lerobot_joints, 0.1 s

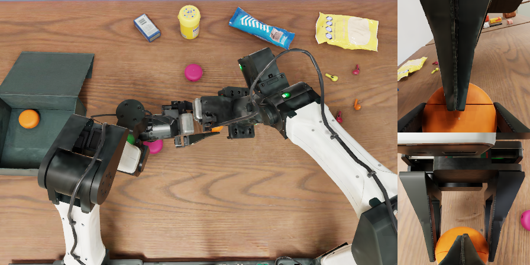R joints 26 95 72 -39 -28 -67, 320 -6 159, 15 60 -79, 97 8 24, 0. L joints -16 121 39 82 68 15, 327 -7 127, 11 -99 0, -96 -10 -25, 49. Camera 31 31 906, 33 -1 -94, -1 -100 1
{"right_j1.pos": 25.8, "right_j2.pos": 95.3, "right_j3.pos": 71.5, "right_j4.pos": -39.4, "right_j5.pos": -28.3, "right_j6.pos": -67.1, "right_grip.pos": 0, "left_j1.pos": -16.0, "left_j2.pos": 121.5, "left_j3.pos": 38.6, "left_j4.pos": 82.3, "left_j5.pos": 67.6, "left_j6.pos": 14.7, "left_grip.pos": 54}

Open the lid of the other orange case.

{"right_j1.pos": 24.0, "right_j2.pos": 96.8, "right_j3.pos": 68.4, "right_j4.pos": -34.5, "right_j5.pos": -34.2, "right_j6.pos": -68.6, "right_grip.pos": 0, "left_j1.pos": -16.0, "left_j2.pos": 121.5, "left_j3.pos": 38.5, "left_j4.pos": 82.3, "left_j5.pos": 67.6, "left_j6.pos": 14.7, "left_grip.pos": 42}
